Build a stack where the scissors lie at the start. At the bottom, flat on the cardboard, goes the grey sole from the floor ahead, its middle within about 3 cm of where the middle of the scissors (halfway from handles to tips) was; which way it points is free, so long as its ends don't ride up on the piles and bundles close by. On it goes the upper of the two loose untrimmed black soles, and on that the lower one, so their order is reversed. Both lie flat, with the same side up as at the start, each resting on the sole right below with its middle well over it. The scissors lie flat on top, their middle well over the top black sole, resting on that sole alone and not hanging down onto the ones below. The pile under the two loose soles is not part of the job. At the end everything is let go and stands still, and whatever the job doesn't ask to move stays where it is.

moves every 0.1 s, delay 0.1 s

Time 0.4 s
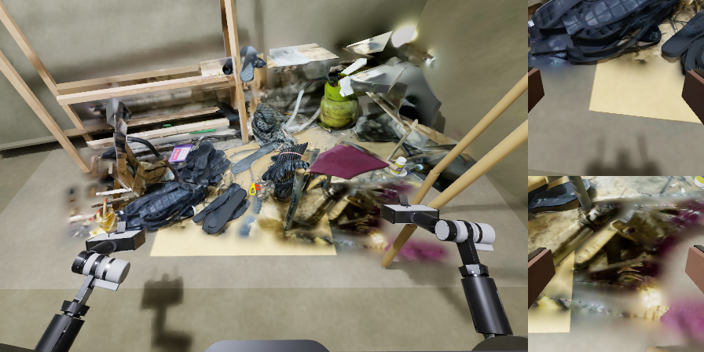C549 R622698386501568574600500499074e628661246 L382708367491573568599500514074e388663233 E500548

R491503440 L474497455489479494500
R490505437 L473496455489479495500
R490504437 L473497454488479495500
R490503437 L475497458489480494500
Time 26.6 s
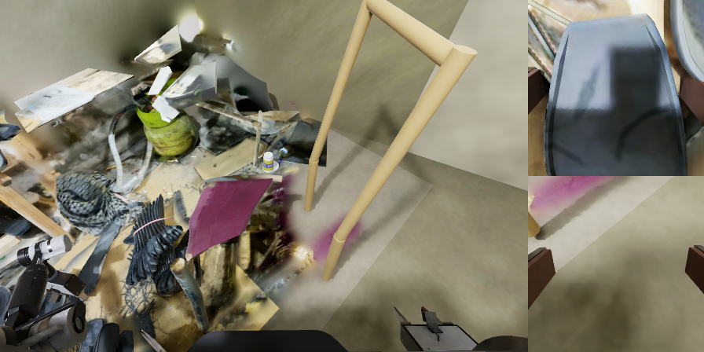C549 R603700302500568573600500500074e618631165 L320753325498600491402500520073e372654269 E500548

L500501500500500500460
L500500500500500500460
L500500500500500500460
L500501500500500500460
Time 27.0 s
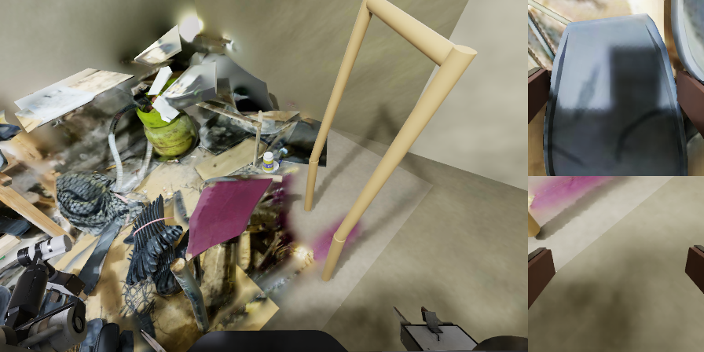C549 R603700302500568573600500500074e618631165 L320753325498600491402500520066e372654270 E500548

L500494499498501500490
L500487498496501500490
L495475497493505501490
L490464494490508501490
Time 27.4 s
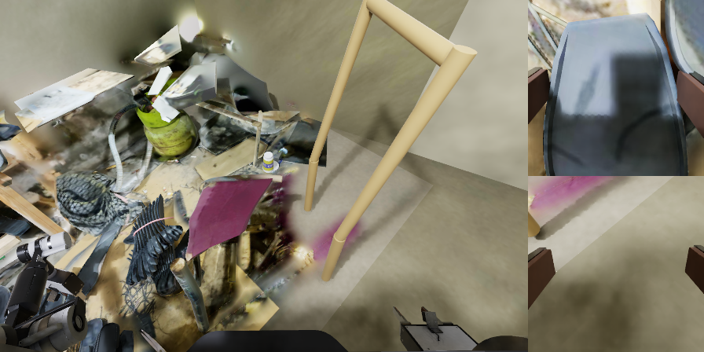C549 R603700302500568573600500500074e618631165 L319747324497599484403501524066e371653271 E500548

L477463494489512502490
L467464493489515503490
L462466493490516503490
L459469494491518503490
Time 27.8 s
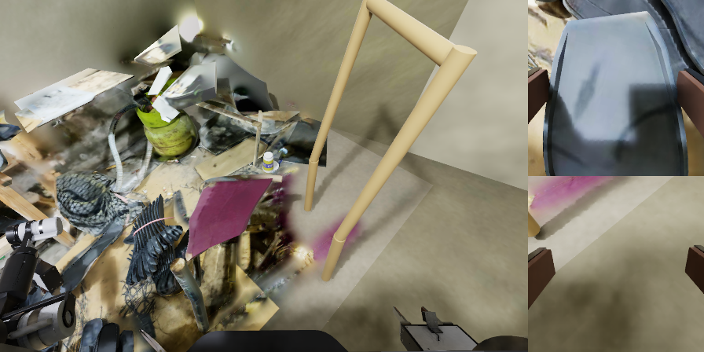C549 R603700302500568573600500500074e618631165 L309733321490595470409504541066e364650274 E500548

L460473496492519504490
L462477498493520505490
L473484498495515503490
L483490499497510502490
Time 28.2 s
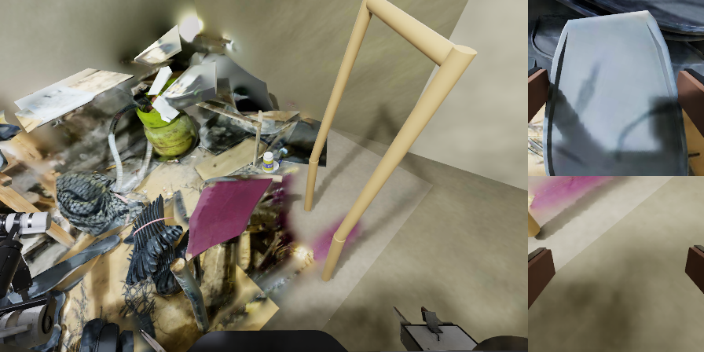C549 R603700302500568573600500500074e618631165 L293722319475590464424505565067e354647274 E500548

L491496500499505501490
L498500499
hold
hold
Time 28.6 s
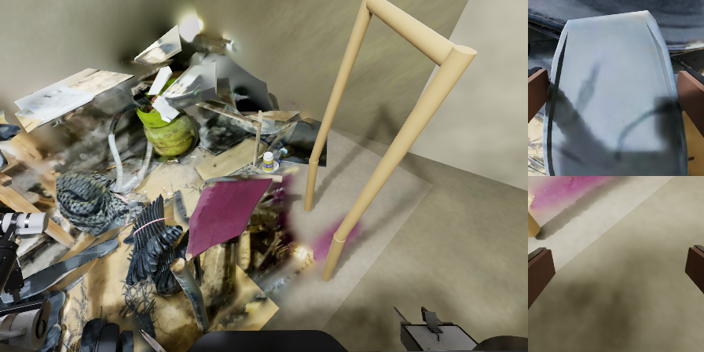C549 R603700302500568573600500500074e618631165 L289720319472589465428505570067e351647272 E500548

hold
L496498501499504500490
L492496502499507500490
L487494502499512501490
L483492503498516502490
L483494506498519502490
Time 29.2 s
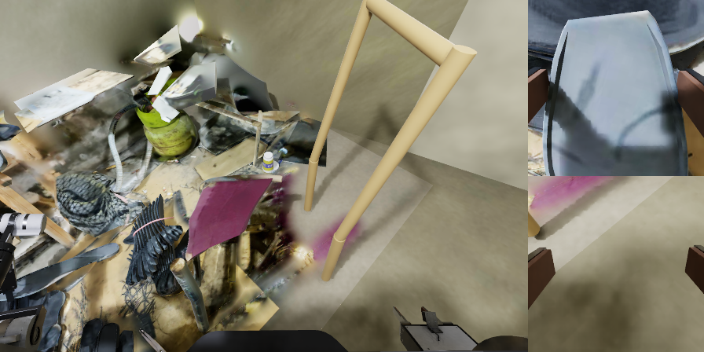C549 R603700302500568573600500500074e618631165 L284717320465588468442506581067e349647269 E500548

L485496509499522502490
L491498509499520501490
L495501510499519500490
L500504514500521499490
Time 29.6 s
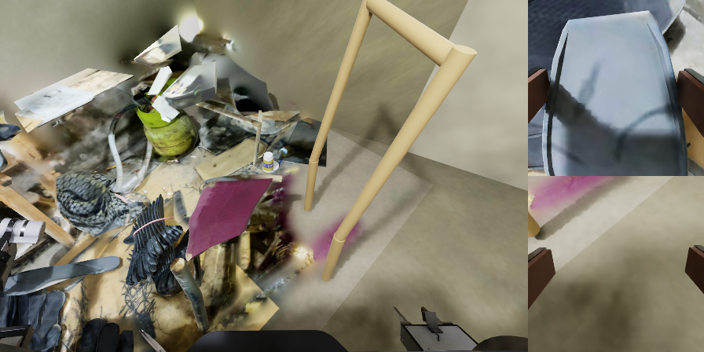C549 R603700302500568573600500500074e618631165 L279716325455587481471506596067e345647261 E500548

L505507516501522498490
L512513517501523495490
L518518517500523493490
L524524514500522492490
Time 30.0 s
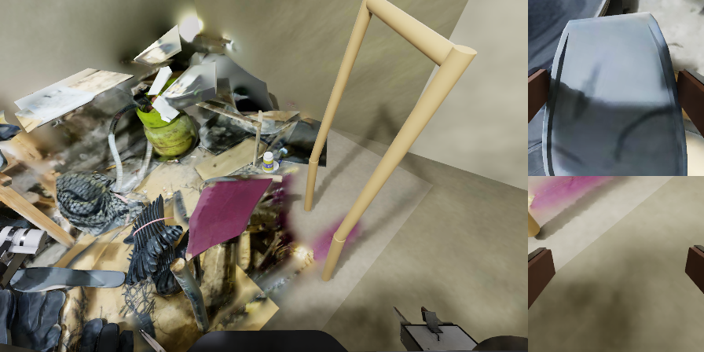C549 R603700302500568573600500500074e618631165 L283721332457590496503506600067e342648255 E500548

L529530511499521490490
L532532508498518489490
L534532507498515489490
L536532507497512490490e509503511
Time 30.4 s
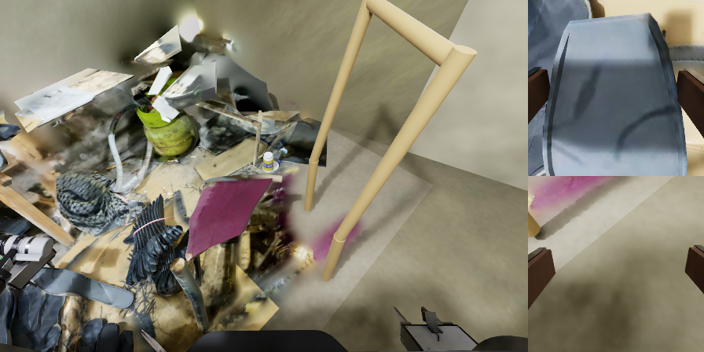C549 R603700302500568573600500500074e618631165 L297734338472596506534504594066e342648253 E500548

L537530508497510491490e512504516
L536527509497509492490
L534526508497508493490
L527519506498506495490
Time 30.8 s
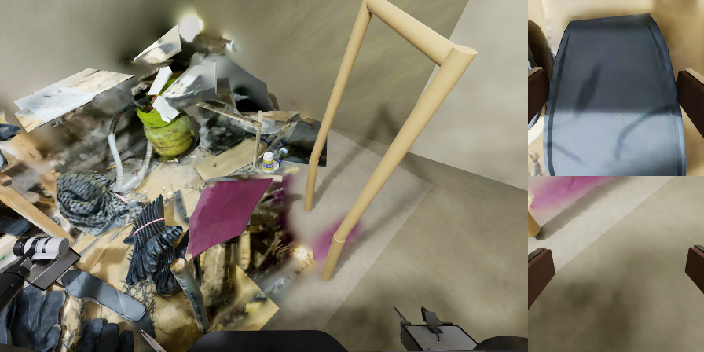C549 R603700302500568573600500500074e618631165 L312747341486599505549502587066e345649259 E500548

L520513504498504496490
L513509503499502497490
L507506502500501499490
L504504501
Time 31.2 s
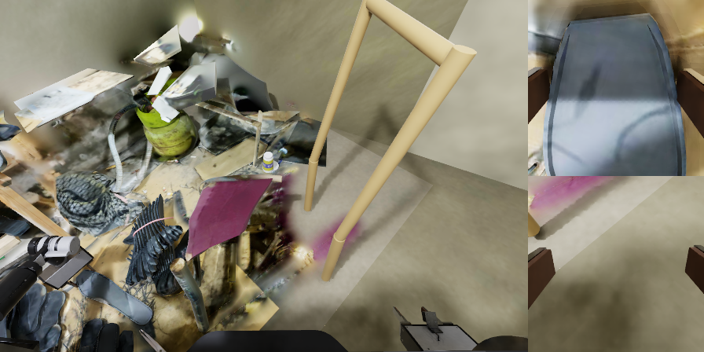C549 R603700302500568573600500500074e618631165 L320752343492600504553501585066e348649263 E500548

L502501501
L501500500500501500514
L501501500500501500508
L500501500499500500505
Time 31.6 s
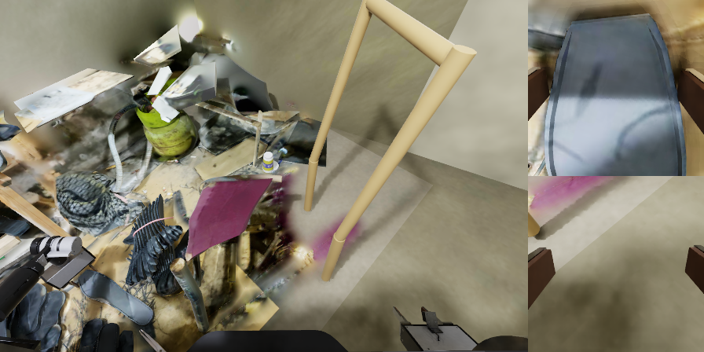C549 R603700302500568573600500500074e618631165 L321753343492600504554501584072e348649264 E500548

hold
hold
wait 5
L501492500
L501484499
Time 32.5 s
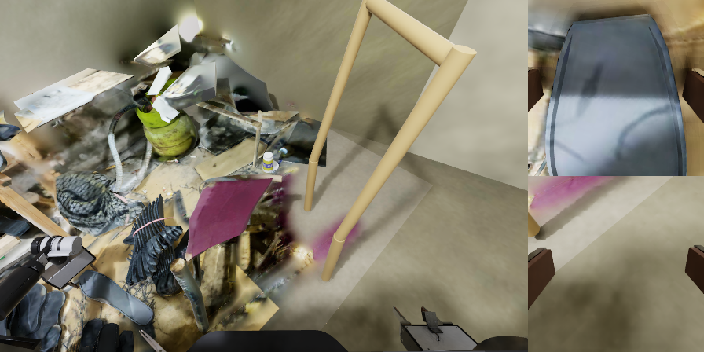C549 R603700302500568573600500500074e618631165 L321752343492600503554502584075e348649263 E500548

L506483493501503500500
L512484487501506500500
L524485473501511500500
L534484462502516500500
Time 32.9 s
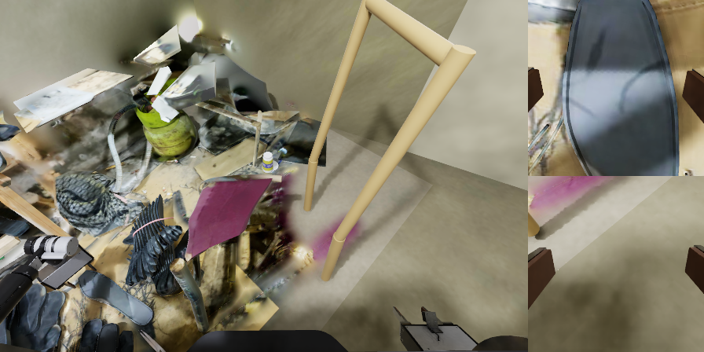C549 R603700302500568573600500500074e618631165 L326744339492600505560501580075e347650254 E500548

L537485455501518501500
L538485454501518501500
L539484455501518500500
L539484454501518501500
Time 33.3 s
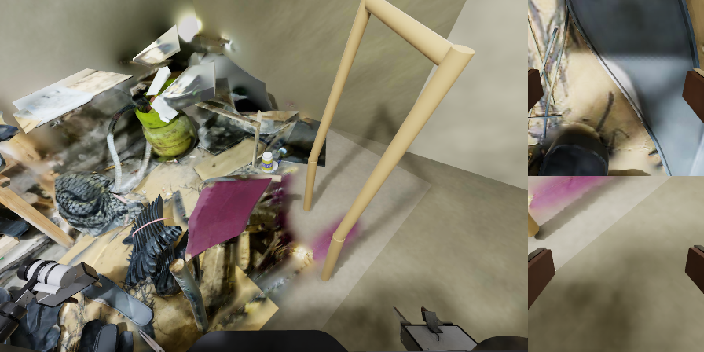C549 R603700302500568573600500500074e618631165 L343736321493599510580499560075e346652230 E500548

L539483456501518501500
L540483455501518500500
L536485459501517500500e506493459
L533486463501515501500e510487464
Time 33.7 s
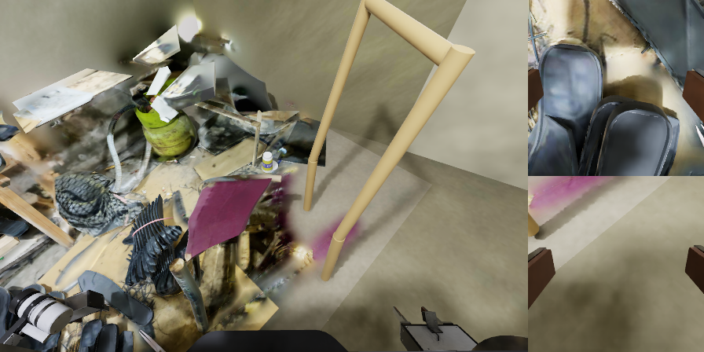C549 R603700302500568573600500500074e618630165 L362727300496599514595499532075e346647209 E500548

L525490474501510500500
R500498500 L515492482500507500500
L506495491500503500500
L501498497
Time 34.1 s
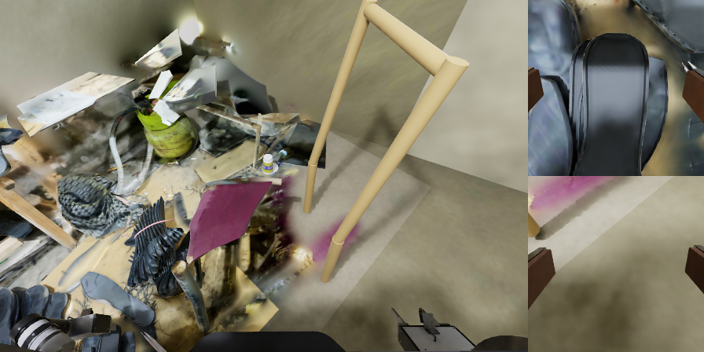C548 R600705304500568573600500500074e614633168 L366731295497599515598500521075e345649203 E500548

R500504500
R500504500
R500503500
R500502500
